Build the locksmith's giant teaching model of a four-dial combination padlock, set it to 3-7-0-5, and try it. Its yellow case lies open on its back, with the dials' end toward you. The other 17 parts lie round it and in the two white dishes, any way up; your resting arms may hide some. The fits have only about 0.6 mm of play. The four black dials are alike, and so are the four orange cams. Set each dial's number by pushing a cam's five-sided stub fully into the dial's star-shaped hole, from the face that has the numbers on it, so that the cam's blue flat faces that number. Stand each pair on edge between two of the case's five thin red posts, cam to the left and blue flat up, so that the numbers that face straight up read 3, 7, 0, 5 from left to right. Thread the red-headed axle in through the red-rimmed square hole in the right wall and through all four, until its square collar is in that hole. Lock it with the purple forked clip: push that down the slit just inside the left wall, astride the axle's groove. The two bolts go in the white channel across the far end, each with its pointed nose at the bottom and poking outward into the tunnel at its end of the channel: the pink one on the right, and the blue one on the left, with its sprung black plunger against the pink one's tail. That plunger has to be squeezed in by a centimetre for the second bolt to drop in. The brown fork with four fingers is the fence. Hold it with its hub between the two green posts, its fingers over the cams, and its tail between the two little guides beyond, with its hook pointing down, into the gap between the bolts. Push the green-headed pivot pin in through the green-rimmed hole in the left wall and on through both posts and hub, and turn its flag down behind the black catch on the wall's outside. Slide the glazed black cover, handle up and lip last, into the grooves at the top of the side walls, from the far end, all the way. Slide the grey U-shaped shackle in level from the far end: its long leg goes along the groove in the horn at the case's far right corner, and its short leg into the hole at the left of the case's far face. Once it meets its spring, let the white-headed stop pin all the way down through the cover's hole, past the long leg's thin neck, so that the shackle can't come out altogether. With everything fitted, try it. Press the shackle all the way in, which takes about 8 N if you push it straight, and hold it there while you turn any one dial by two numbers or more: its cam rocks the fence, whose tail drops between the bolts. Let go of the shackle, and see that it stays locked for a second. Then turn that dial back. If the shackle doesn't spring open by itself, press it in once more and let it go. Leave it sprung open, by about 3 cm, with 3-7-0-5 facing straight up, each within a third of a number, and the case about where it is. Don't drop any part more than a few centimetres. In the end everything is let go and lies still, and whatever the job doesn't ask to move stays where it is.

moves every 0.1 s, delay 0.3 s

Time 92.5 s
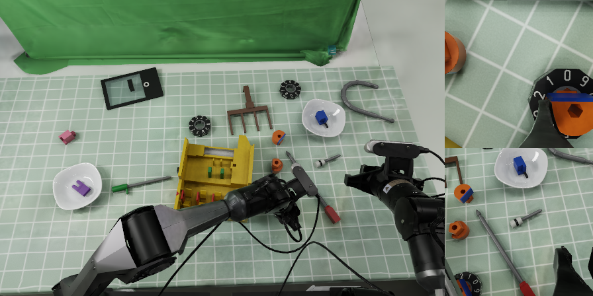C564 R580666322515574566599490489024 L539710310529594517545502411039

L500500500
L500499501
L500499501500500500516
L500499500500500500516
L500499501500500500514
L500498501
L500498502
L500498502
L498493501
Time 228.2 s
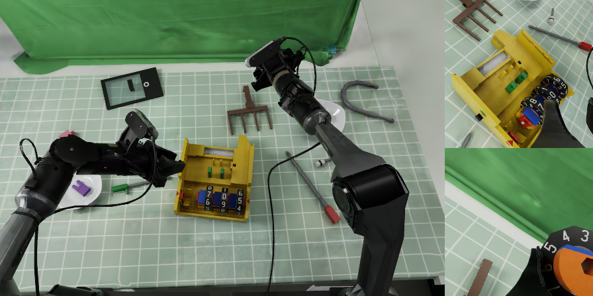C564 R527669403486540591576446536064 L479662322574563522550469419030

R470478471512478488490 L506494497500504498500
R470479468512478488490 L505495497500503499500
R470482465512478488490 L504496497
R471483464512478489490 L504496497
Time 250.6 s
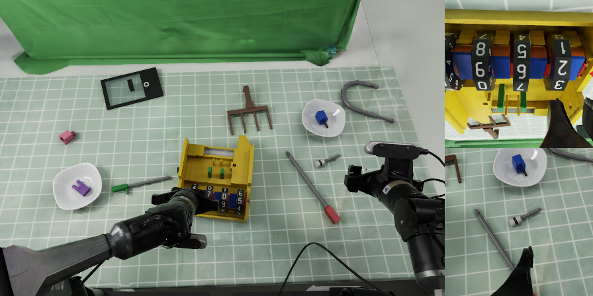C564 R580666322515574565599490489077 L482690313508587549401500515023

R499506498496498500460 L498495503501496496500
R497513496493495499460 L497490507501491493500
R495521493488491498473 L495486511501486489500
R495527491485489497492 L493484514500482486500
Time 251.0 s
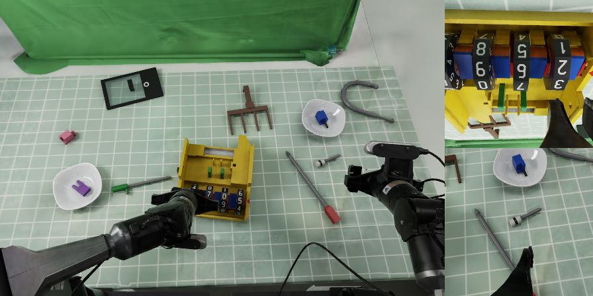C564 R580666322515574565599490489064 L482689313508587549401501515023

R494531489483487497500 L490484515500479485500
R493532488482486497500 L489484515499479484500
R493533487482486497500 L488485514499478484500
R493534487481486497500 L487485514499478484500
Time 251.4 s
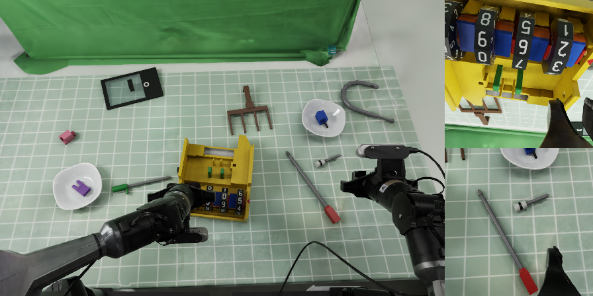C564 R578674320510582556599487502037 L480684317511585552401513499023

R493535486481486497500 L487486513499478484500
R492535486481485497500 L487486513500478484500
R492534485481485497500 L487486513500478484500
R493535484481485496500 L487486513500478484500
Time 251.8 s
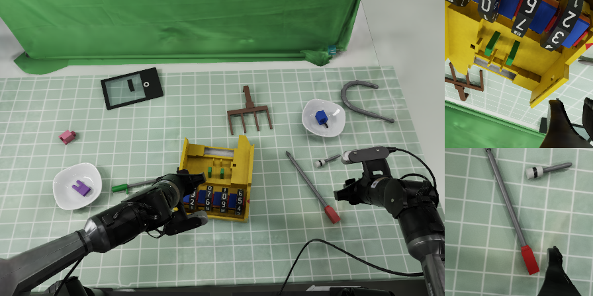C564 R575685317505592539597486519037 L475679321511584553407528476023

R494534484481486496500 L486486513500478484500
R495533484481486496500 L486487512500478483500
R496529484483487496500 L485487512500478483500
R497525486486488497500 L485487511500478483500
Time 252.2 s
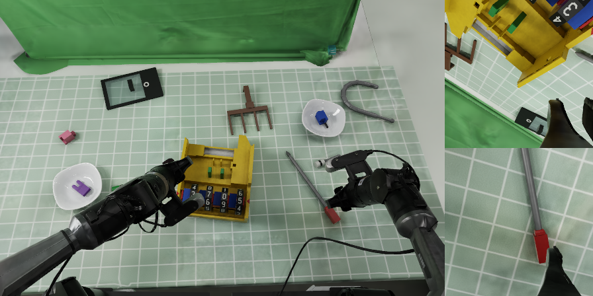C564 R572696313503598521593490536037 L470675325511582556421541455023

R499515490491492498500 L485487511500479483500
R501508493494495498500 L485487511500479483500
R502503495497497499500 L485488511500478483500
R502502495498498499500 L485488510501478483500
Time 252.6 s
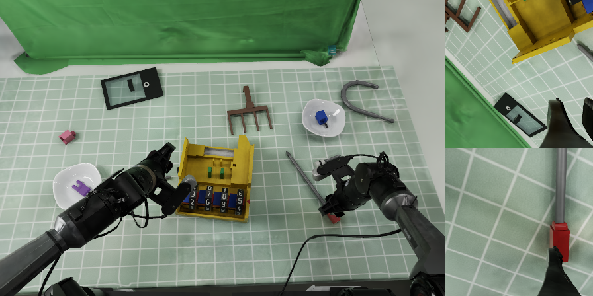C564 R569704310503600507588494548037 L463671327511581558441552438023

R502501496 L484489509501478483500
R502501496 L483489509501478483500
R502501496 L483490508501478483500
R501501497 L483491508501478483500
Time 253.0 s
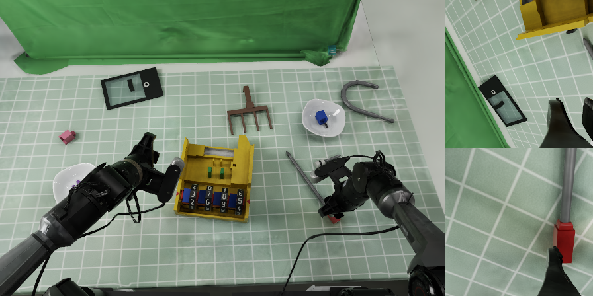C564 R570705309503600506587494549037 L457668329510580560466559427023

R501501497 L483491507501478483500
R500501498 L482492506501478483500
R500501498 L482493505501478483500
L481494505501478483500
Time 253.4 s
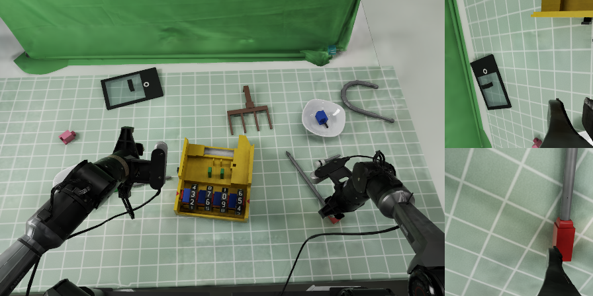C564 R570705309504600505586494550037 L450665331508579561494562422023

L481496504501478483500
L481497503501478483500
L481498502501478484500
L481499501501478484500
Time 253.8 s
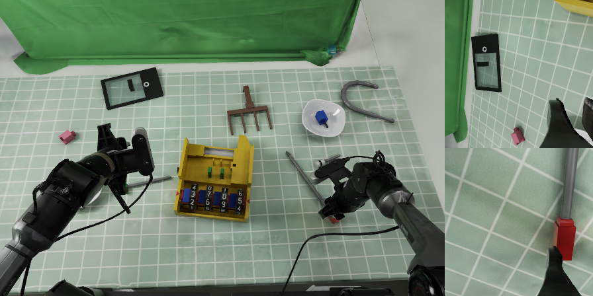C564 R570705308504600505586494550037 L445663331506577563519561423023

L480499501501478484500
L480500500501478483500
L480501499501478483500
L481501499502479484500
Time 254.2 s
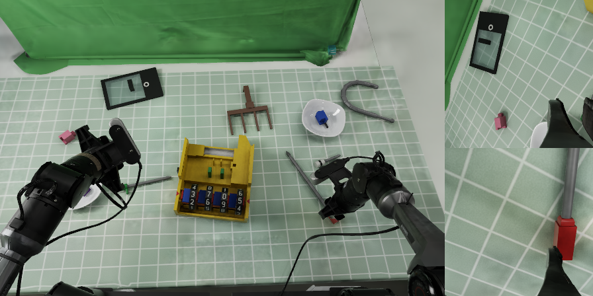C564 R570705308504600505586494550037 L437662330503576565549555433023

L481502498502478484500
L481502498502478484500
L481503497502478483500
L481503497502478484500
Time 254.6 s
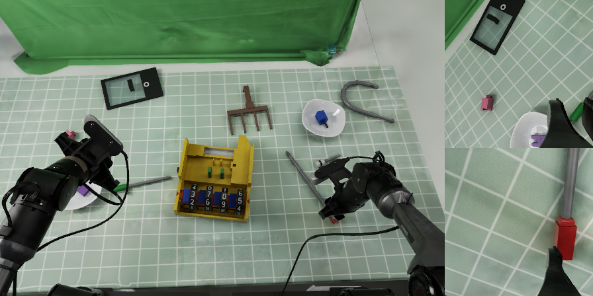C564 R570705308504600505586494550037 L431662328500576565571545447023

L482504496502478484500
L482505495502478484500
L482506494502478484500
L482507494502478484500
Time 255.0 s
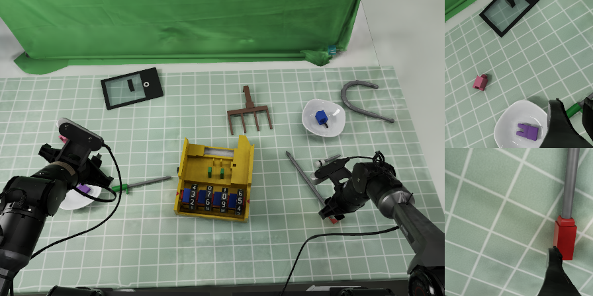C564 R570705308504600505586494550037 L426663326498576565587534463023

L487505497502484489500
L489506497501486490500
L490507497501487491500
L490508496501487491500
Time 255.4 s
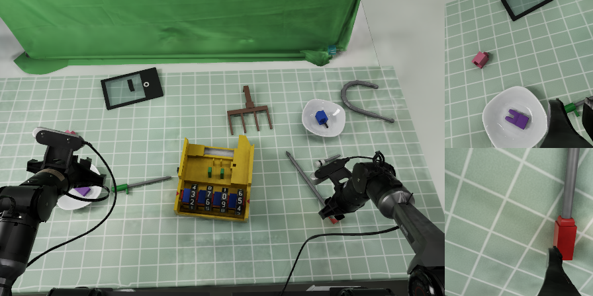C564 R570705308504600505586494550037 L420666323494576564597518487023

L492507497501489493500
L492506498501490494500
L493506498501491494500
L492507497501491494500
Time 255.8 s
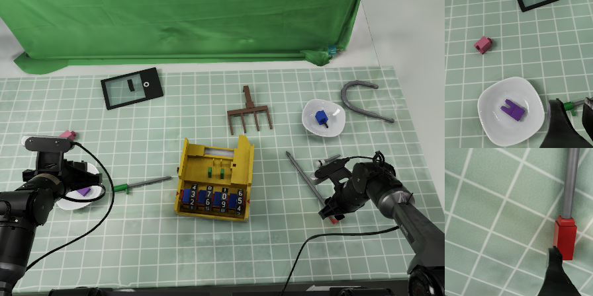C564 R570705308504600505586494550037 L418668321493577563599511498023

L493507497501492494500
L495504499502494496500
L496502501502496498500
L497501502502497499500
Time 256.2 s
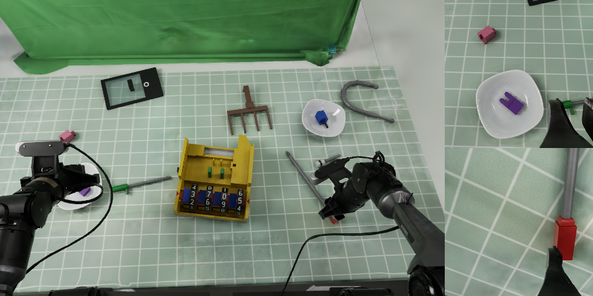C564 R570705308504600505586494550037 L416669319492578562600505506023

L497501503502497499500
L497501503
L497501502
L497501502
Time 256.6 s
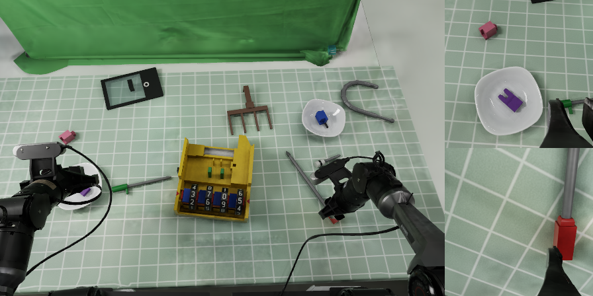C564 R570705308504600505586494550037 L416670319492578562600503508023

L498501501
hold
hold
hold
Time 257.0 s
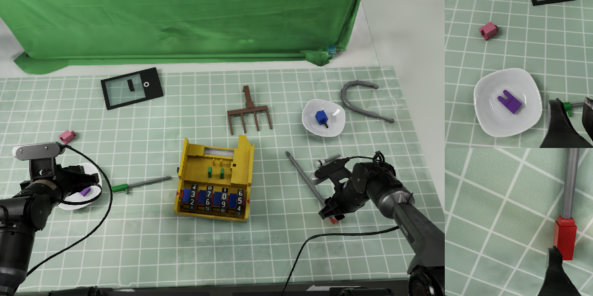C564 R570705308504600505586494550037 L416670319492577563600502509023

hold
R501506501
R501512502
R501518502
R501519503
R501517503
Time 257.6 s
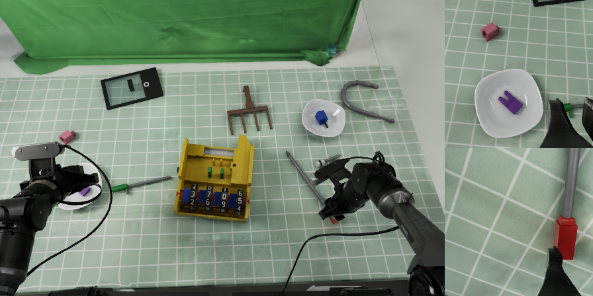C564 R570706308504600504586495550037 L416670319492577563599503510023

R501514503
R501513503
R501512503
R501510503
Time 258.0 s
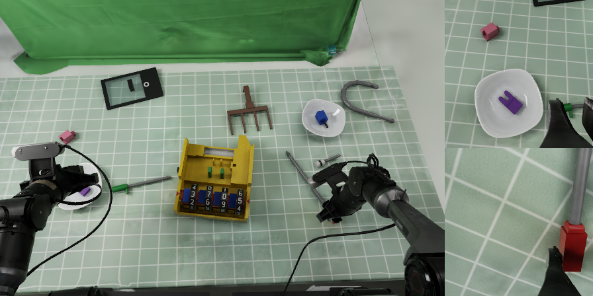C564 R570712308504600504586495550037 L416670319492577563599503510023

R501510502
R501510502
R501507502
R501505502
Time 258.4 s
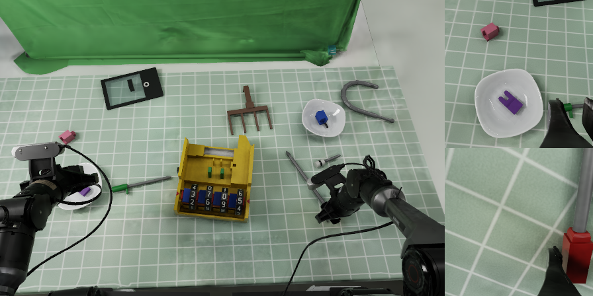C564 R570714308504600504586494550037 L416670319492577563599503510023

R501503502
R501502501
R501502501
R501502501
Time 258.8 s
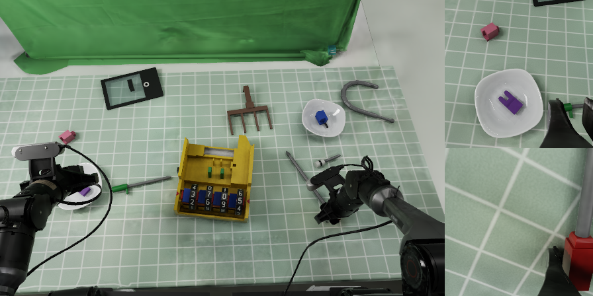C564 R570716308504600504586494551037 L416670319492577563599503510023

R500502501500501500463
R500501501500501500463
R500501501500501500478
R500500501500501500483
R500500501500501500483
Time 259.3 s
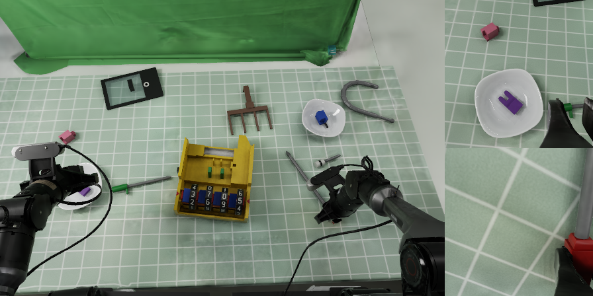C564 R570716308504600504586494551018 L416670319492577563599503510023

R500500500500501500483
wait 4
R500491501
R500481501501499500490
R500465512506498500490
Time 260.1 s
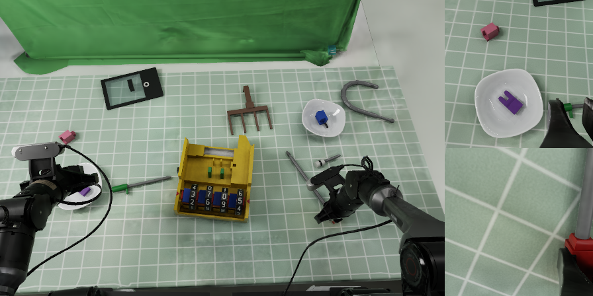C564 R570716308504600504586494550018 L416670319492577563599503510023

R499451522512496500490
R499443536518495499490
R499440543522493499490
R499438546524490498490
R499435546526488497490
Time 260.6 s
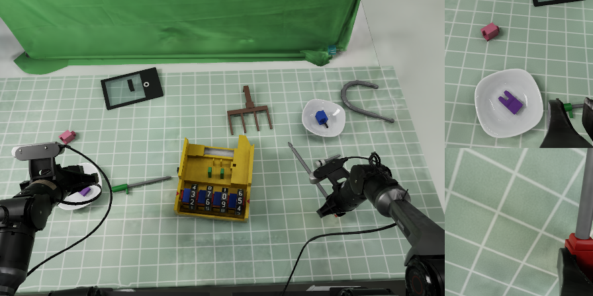C564 R570705314504599513586490550018 L416670319492577563599503510023

R499432544525487496490
R499430542525487495490
R499429539524486493490
R499429535523485492490
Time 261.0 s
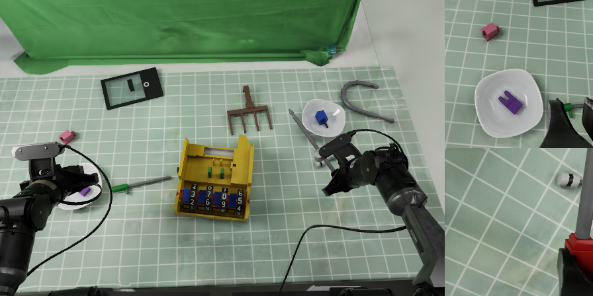C564 R570687329503593537580476554018 L416670319492577563599503510023

R499434529521483490490
R499440524519482488490
R500457514514481487490
R500471507510480486490
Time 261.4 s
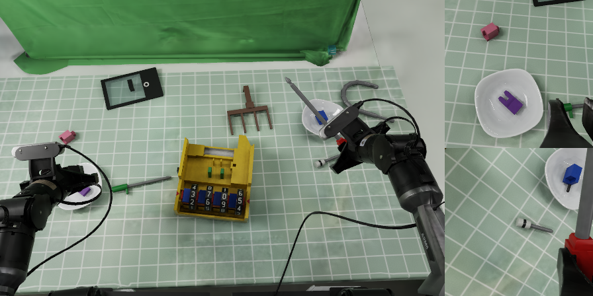C564 R569667341502582557570458558018 L416670319492577563599503510023

R500494496503480486490
R500510488498480486490
R499523482494483489490
R499529479492486492490
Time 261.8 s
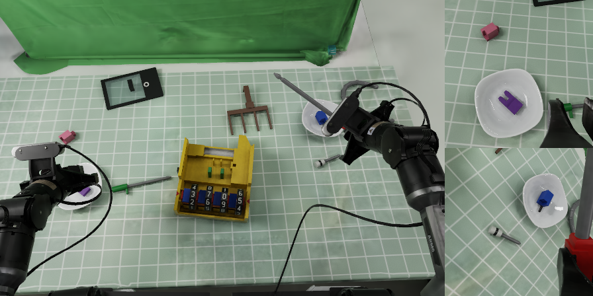C564 R569661343500577563549445568018 L416670319492577563599503510023

R499530478491489494490
R499518486495493496490
R499518485494493497490
R499523483493493497490
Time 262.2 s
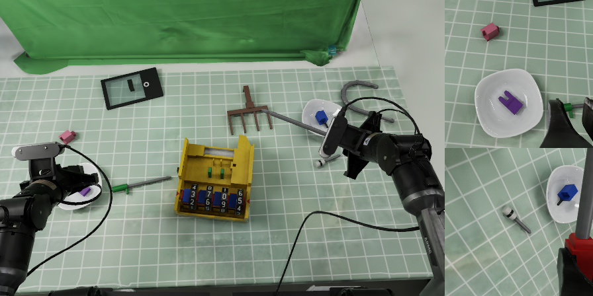C564 R569672336498584554531449581018 L416670319492577563599503510023

R499530478490492496490
R499525482492493498490
R499525481491493498490
R499527479490493498490
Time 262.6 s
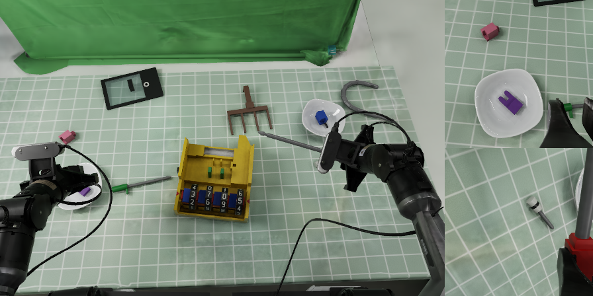C564 R569681330498589545524456587018 L416670319492577563599503510023

R499531475488494498490
R499525479490495499490
R499524478489495499490
R499524477489495499490
